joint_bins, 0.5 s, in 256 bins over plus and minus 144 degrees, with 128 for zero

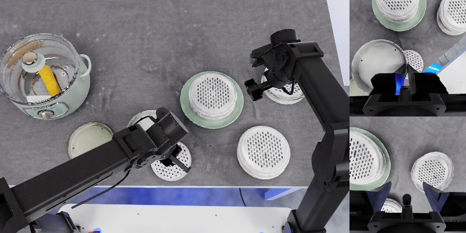R joints 6 113 90 -57 0 -18, 413 -266 81, 19 1 -98, 39 -92 7, 86. L joints -54 91 68 -47 -4 -11, 221 27 95, 26 -22 -94, -66 -75 0, 3. Camera -1 -3 884, 37 2 -93, 0 -100 -2

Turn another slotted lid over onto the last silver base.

117 128 126 128 123 69 255 121 146 151 124 138 151 0
